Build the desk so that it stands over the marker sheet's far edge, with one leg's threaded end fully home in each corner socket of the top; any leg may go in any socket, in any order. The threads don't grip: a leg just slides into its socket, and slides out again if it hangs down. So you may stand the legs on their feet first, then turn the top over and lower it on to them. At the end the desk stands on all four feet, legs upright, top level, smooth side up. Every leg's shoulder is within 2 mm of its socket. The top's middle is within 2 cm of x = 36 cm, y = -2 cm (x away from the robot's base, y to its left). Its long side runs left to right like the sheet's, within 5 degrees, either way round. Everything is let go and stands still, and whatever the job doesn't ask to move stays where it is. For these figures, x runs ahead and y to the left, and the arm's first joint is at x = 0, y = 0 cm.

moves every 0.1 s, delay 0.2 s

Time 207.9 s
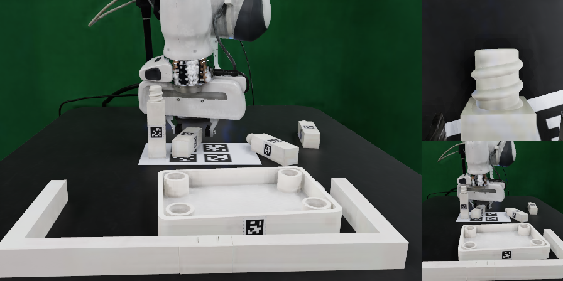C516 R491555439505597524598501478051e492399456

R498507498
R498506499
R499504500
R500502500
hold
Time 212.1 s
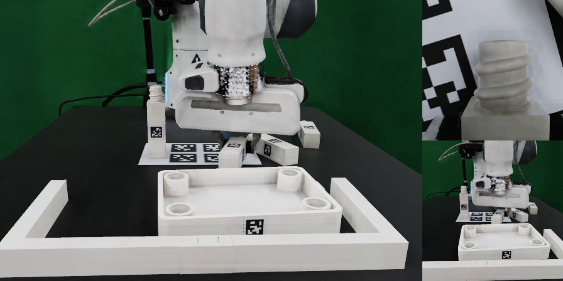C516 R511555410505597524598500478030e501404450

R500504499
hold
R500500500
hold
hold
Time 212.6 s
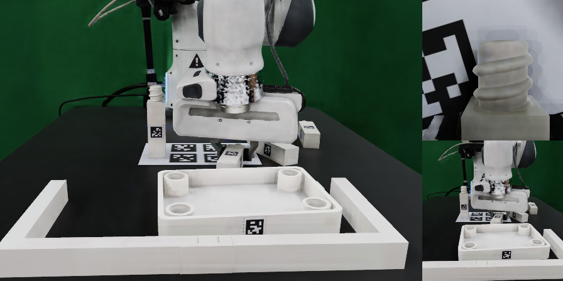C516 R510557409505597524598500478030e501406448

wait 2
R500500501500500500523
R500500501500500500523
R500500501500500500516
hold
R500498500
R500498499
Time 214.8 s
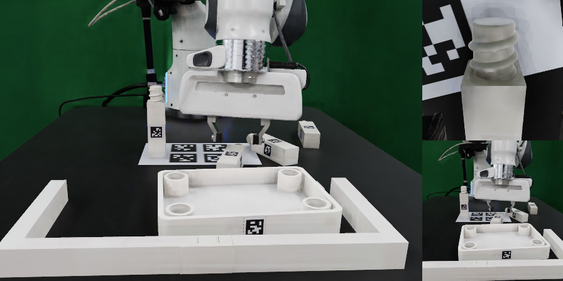C516 R511550409496599485598501480051e508402455

R496494506
R497494506
R497494506
R498494506
R500494505
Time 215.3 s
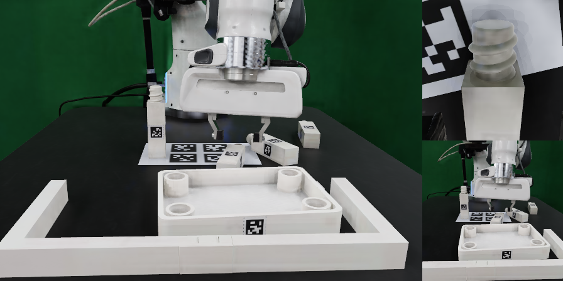C516 R511549409496599484598501480051e509402456

R502494504
R502496502
R501498501
hold
hold
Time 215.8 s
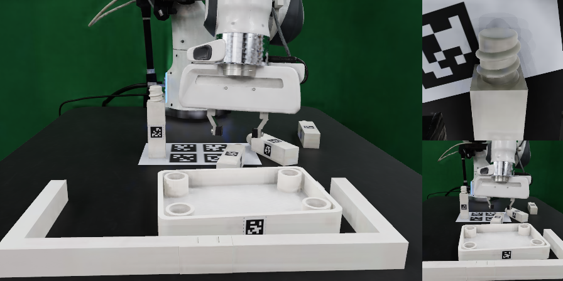C516 R511547410496599483598500479051e509401457

R499502499
R499502499
R499502499
R499502499
R500502499
R500502499
R500502499
R499507498
R499512496
R499518495
R500524494
R502526492
R503528491
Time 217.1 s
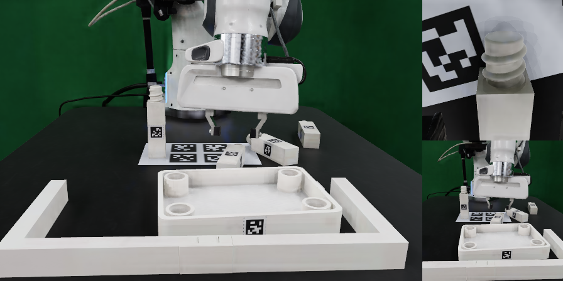C516 R510550411496599485597501478051e509402455

R503525491
R504521492
R504515493
R505510494
R505507495
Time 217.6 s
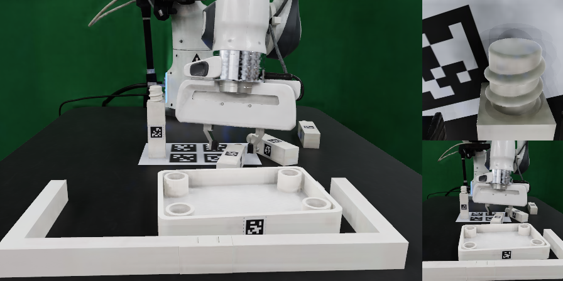C516 R509555410495599485598502478051e510406450

R505506495
R505506495
R504506496
R502505497
R501504499
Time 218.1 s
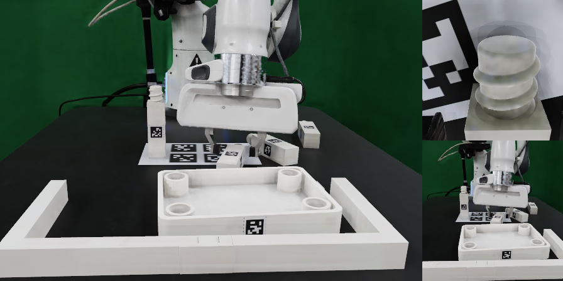C516 R510556409496599484598500479051e510408448

hold
hold
hold
R500497500
R500497500
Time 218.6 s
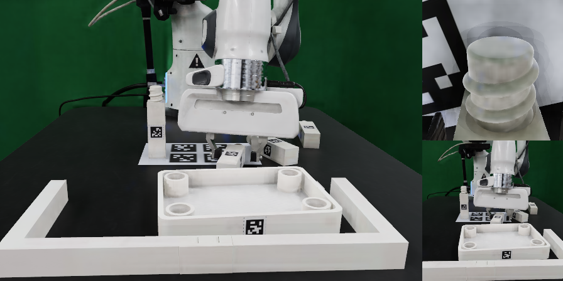C516 R510558408496599484598500479051e510409446

R500497500
R500497500
R500498500
R500498500
R500498500
R500498500500501501466
R500498500500501501466
R500498500500500501479
R500498501500500501489
R499498501500500501489
R499498501500501501489
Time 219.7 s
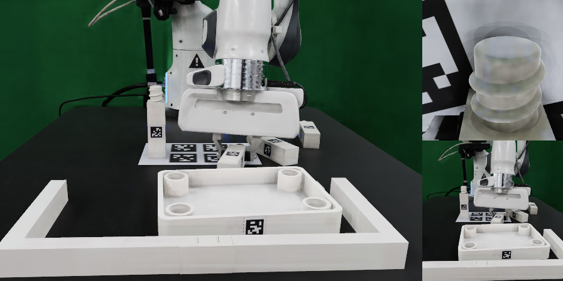C516 R511558408496599484598500479030e511409447

R499488501
R499478501
R501467502503500499490
R502458504505499498490
R503458506512496496490
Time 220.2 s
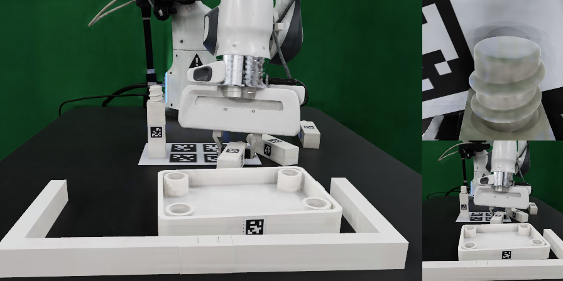C516 R511553407495599484597501477030e509405453

R503462507517494494490
R502473506522493493490
R501484501524492492490
R499493496525492492490
R500500492526492493490
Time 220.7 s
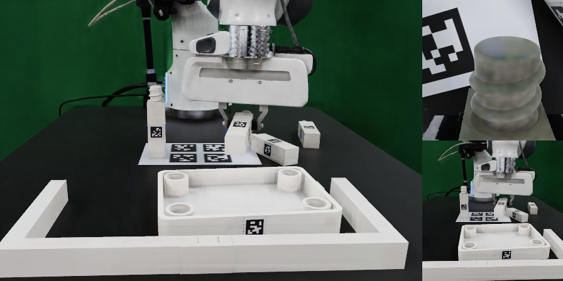C516 R513542410501600506598501482030e503397463

R498503491526493494490
R497505489527493494490
R491505488527493495490
R485506486528493496490
R473502482528493498490
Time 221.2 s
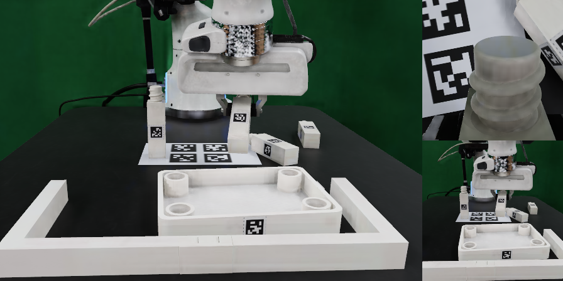C516 R512537410506591542599498489030e499397460

R463499479529493500490
R449495473529493502490
R441492469529493502490
R442499467528493501490
R447508466528492499490
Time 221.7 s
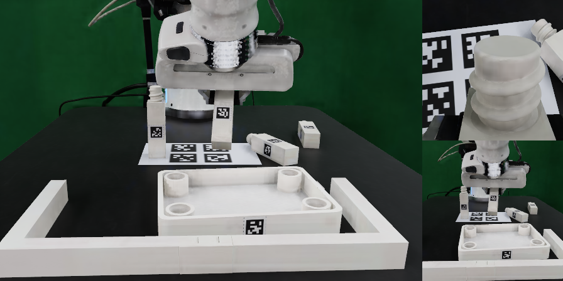C516 R499529405502570571600502495030e498405449

R457519470529492498490
R465526473530491497490
R470528477531491498490
R471527479531491499490
R473529481528493500490
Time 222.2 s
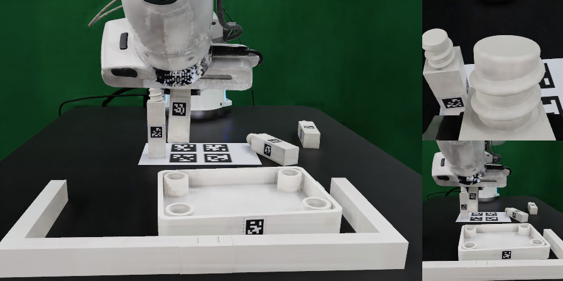C516 R486527398496541591600501503030e496422433

R474532483525494500490
R479529486517496500490
R484525490511498499490
R488519493506499498490
R490514496503499498490
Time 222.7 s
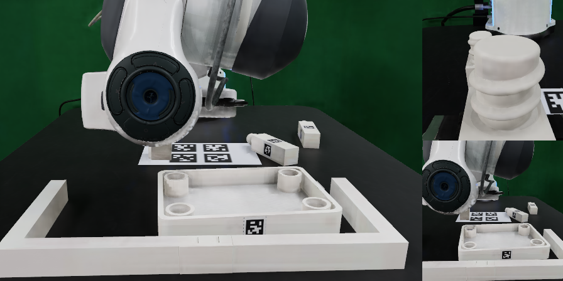C516 R481532394491519598600503508030e496438423

R491511497502499497490
R491511499502499497490
R492512500502499498490
R495512501
R498509501
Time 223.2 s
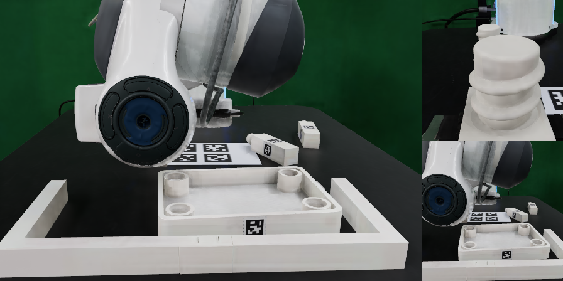C516 R479534393491517598600501509030e495444421

R501505500
R502500499
R502496499
R501495499
R500496500
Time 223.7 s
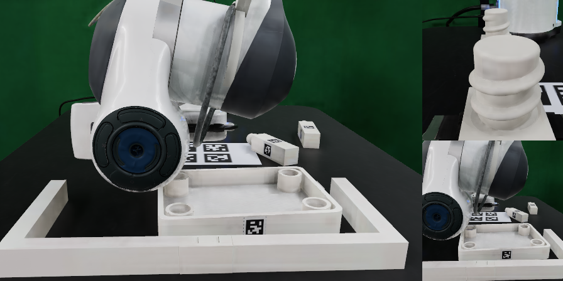C516 R479536393491516598600500509030e494446420

R500497501
R500497502
R500497502
R500497502
R500498502
R500498503
R500499503
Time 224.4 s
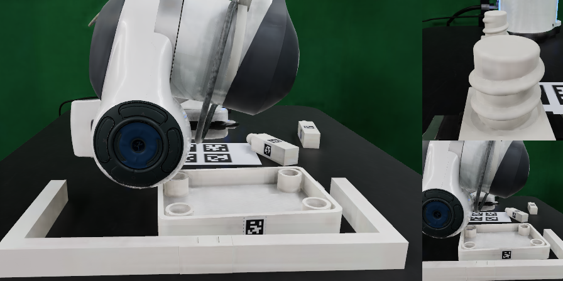C516 R479536392491517598600500509030e494446420

R500500504
R500500503
R500500502
hold
hold
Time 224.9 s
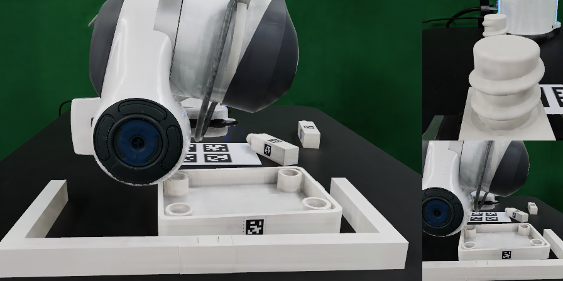C516 R479535393491516598600500509030e494445420

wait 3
R500502500
R500502500
R499505502
R498507505
R498509506
R498509506
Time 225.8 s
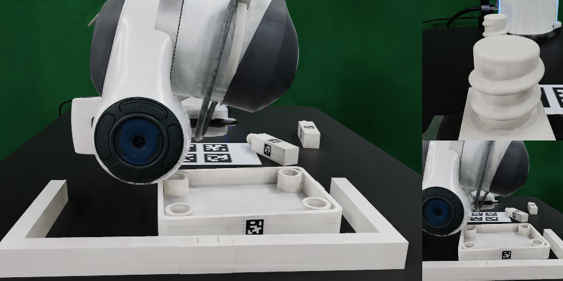C516 R478536394490516598600501510030e495445420

R499508504
R499507502
R500506501
R500505500
R500504499
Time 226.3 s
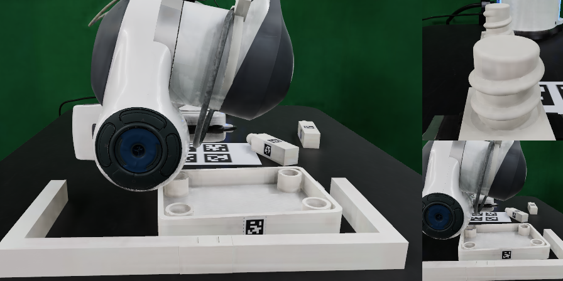C516 R478538395490517598600501510030e495445420

R500504499
R500504499
R500504499
R500504499
R500504499
R500503499
R500503499
R500502499
R500502498
R500501498
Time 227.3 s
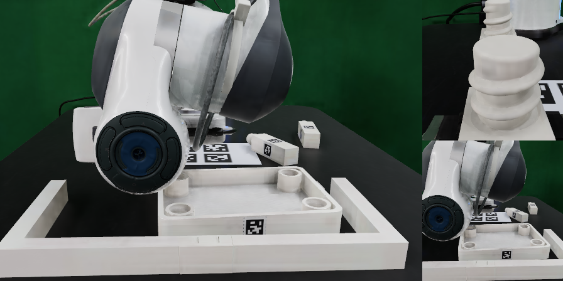C516 R478539395490516598600501510030e495446420

R500501498
R500501498
R500501498
R500501498
R500501498
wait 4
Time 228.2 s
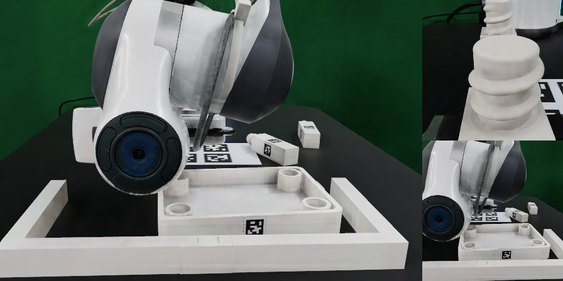C516 R478539395490517598600501510030e495446420

hold
R500501500500500499523
R500501501500500499523
R500501501500500499515
hold
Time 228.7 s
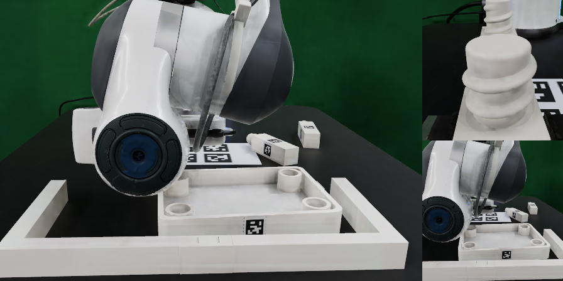C516 R478540395490516598600501510051e495446420

R501497500
R501496499
R501496500
R501496500
R501496501
R501496501
